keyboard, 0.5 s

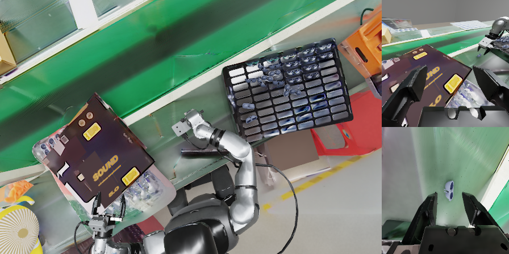R -19 985 42, -5 100 6, -56 -7 83, 44. L -307 829 -238, 8 24 97, 100 -4 -7, 80. Camera 1032, -3 100 1, 100 3 0

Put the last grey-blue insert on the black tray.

R> d2 f30 w6 q1 x1
